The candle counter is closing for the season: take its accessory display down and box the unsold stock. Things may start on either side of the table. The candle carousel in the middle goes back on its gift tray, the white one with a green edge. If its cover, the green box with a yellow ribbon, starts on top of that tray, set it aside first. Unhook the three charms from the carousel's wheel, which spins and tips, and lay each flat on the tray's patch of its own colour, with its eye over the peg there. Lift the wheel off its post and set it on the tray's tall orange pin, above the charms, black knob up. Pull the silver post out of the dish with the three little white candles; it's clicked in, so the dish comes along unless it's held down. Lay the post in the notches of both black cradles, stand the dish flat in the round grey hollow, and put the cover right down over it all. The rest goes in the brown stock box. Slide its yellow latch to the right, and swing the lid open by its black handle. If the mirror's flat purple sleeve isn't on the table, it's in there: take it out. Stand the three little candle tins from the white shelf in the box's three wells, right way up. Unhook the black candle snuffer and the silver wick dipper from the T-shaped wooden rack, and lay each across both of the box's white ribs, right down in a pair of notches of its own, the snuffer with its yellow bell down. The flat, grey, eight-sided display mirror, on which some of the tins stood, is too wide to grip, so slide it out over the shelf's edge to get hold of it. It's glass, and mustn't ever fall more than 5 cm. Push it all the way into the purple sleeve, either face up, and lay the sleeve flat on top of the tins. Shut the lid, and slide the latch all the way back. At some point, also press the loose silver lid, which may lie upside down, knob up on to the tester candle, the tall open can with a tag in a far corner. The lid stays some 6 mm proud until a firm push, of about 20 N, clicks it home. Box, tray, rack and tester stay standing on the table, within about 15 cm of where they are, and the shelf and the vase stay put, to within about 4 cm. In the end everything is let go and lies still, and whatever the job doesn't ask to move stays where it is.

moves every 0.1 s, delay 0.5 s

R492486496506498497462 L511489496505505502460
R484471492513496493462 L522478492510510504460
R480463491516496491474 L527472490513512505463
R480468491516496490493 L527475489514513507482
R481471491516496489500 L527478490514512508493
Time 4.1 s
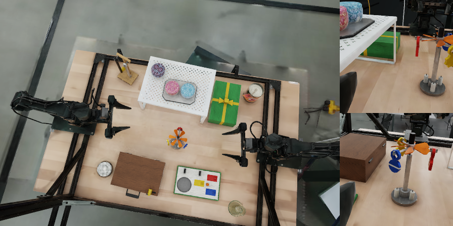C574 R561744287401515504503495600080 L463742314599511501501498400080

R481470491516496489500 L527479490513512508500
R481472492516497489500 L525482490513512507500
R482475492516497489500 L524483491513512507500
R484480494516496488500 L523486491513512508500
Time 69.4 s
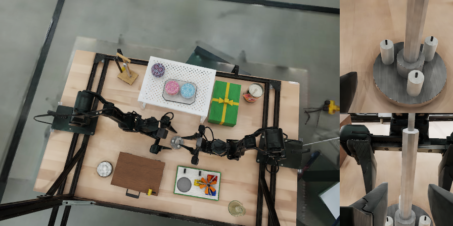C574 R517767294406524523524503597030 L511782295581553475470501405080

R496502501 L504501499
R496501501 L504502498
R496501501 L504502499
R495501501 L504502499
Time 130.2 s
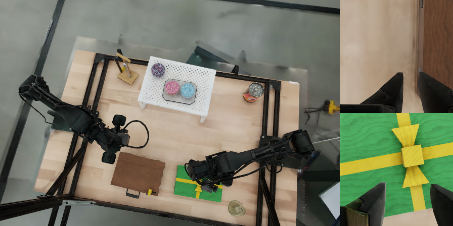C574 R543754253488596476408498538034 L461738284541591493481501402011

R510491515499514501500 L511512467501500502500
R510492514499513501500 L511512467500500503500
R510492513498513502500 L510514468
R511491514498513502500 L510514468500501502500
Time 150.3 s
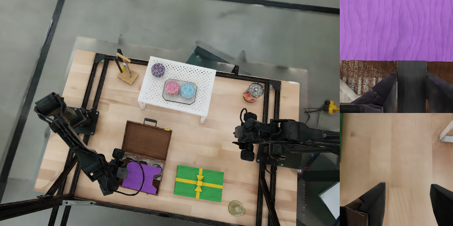C574 R571733292454589507517501599034 L451772257531595494479501402020

L531487513
L521491508
L522493508
L528495511
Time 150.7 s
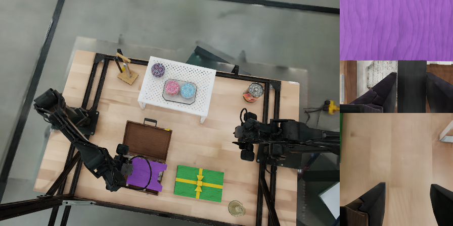C574 R571733292454589507517501599034 L460761261531595495480501402020

L534493515
L522495509
L522498508500501499490
L529499511
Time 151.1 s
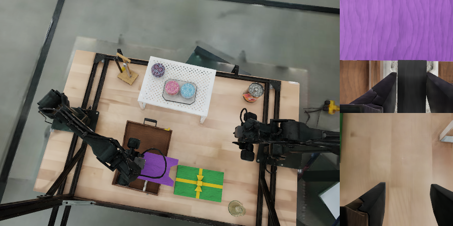C574 R571733292454589507517501599034 L471756266531595495480501402020

L535498515
L523498509
L522501509
L528504510
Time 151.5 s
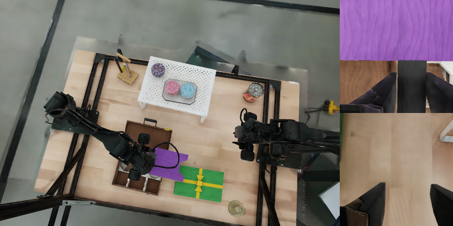C574 R571733292454589507517501599034 L481755271531595495480501402020

L535504514
L522502509
L521504508
L527507509
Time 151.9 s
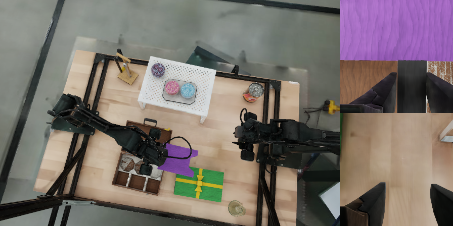C574 R571733292454589507517501599034 L492755276531595494479501402020

L534509514
L522506509
L521508507
L526512509
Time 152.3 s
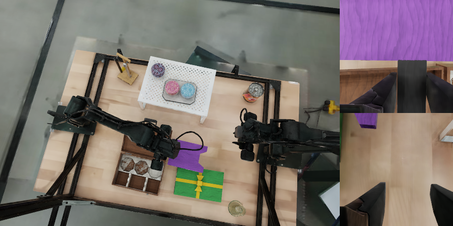C574 R571733292454589507517501599034 L503757280531595494479501402020

L532515513
L521510509
L518513506
L521519507
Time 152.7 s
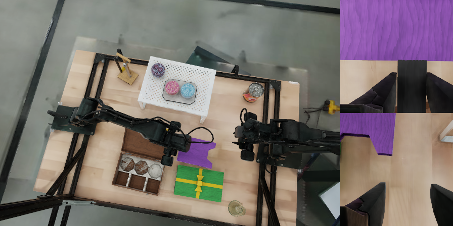C574 R571733292454589507517501599034 L513761285531595494479501402020

L524522509
L515521505
L506519501
L501518498
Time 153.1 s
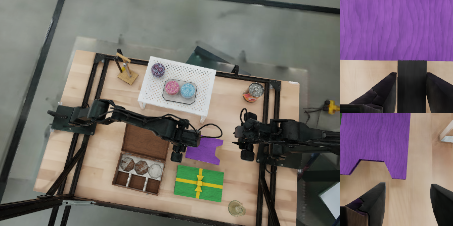C574 R571733292454589507517501599034 L523767289530595494479500402020

L501515498
L501511499
L501508500
L500506499
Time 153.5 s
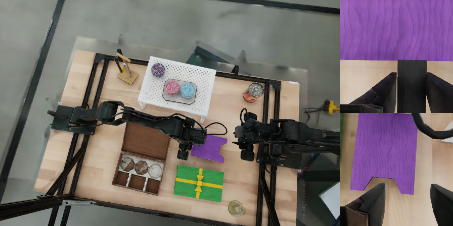C574 R571733292454589507517501599034 L529776292530595494479500402020

L500506499
L501504499
L500505500
L499505499
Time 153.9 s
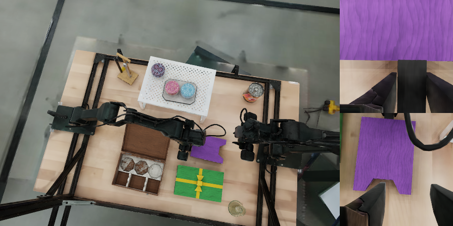C574 R571733292454589507517501599034 L529781292530595494479500402020

L500505499
L501503499
L500502500500500500523
L501499499500500499523
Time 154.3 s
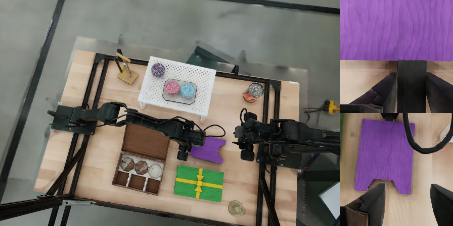C574 R571733292454589507517501599034 L529784292530595494479500402020

L500499499500500500520
hold
hold
hold
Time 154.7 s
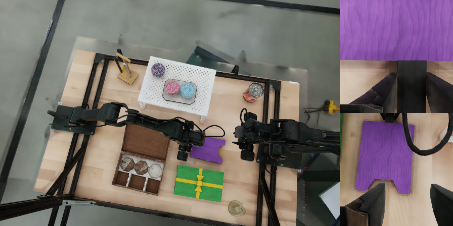C574 R571733292454589507517501599034 L529785292530595494479500402021

hold
hold
hold
hold
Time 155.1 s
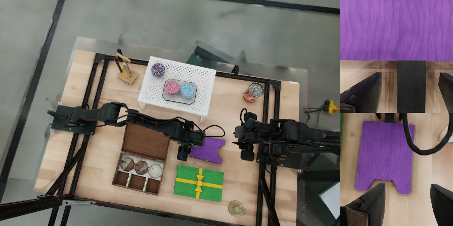C574 R571733292454589507517501599034 L529785292530595494479500402043

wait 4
L499483500
L498466500
L490455504500500498538
L482453507500501498538
L478453509500501499525
L476454509500500500506
L476454511500500499500
L476453510
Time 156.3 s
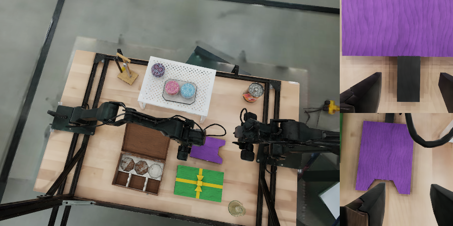C574 R571733292454589507517501599034 L527774292531595494479500402055

L476456516500501499500
L476457520499501498500
L477461528
L478465533500500498500
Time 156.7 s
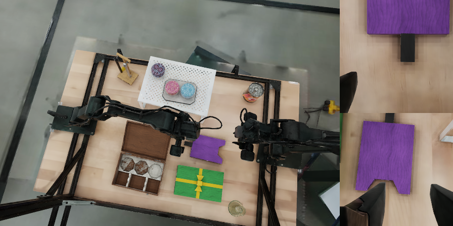C574 R571733292454589507517501599034 L519754295533594494479501402080

L483477535
L487484535500500498500
L489490532500501498500
L491492533
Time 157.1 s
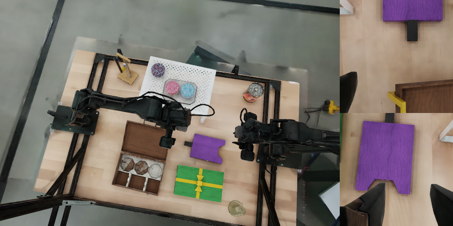C574 R571733292454589507517501599034 L511738302535593493478501403080

L492495534499501498500
L493495534
L494499534500501498500
L497501534
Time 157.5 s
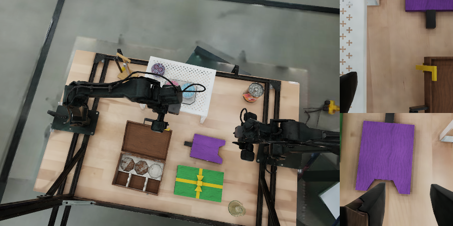C574 R571733292454589507517501599034 L504729316537593492478501403080

L497503532500500498500
L499501520
L501504515
L502505515500501499500
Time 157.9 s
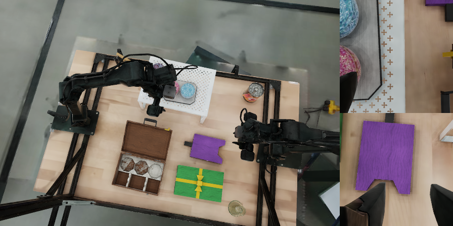C574 R571733292454589507517501599034 L501726331540591491476501403080

L502506516
L501505513
L501504509
L501503507499501499500
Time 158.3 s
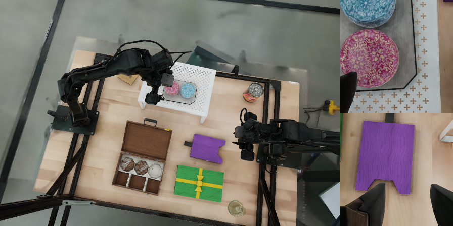C574 R571733292454589507517501599034 L500727340542590491476501403080

L501502507
L501502505
L500502505
L501502505
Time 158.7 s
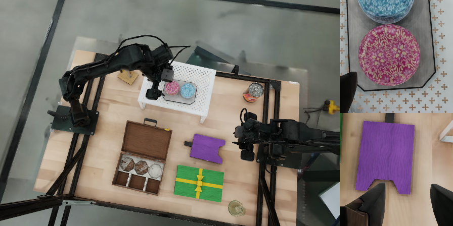C574 R571733292454589507517501599034 L500729346542590491476501403080

L501501505
L501501504
L501501502
L500500501
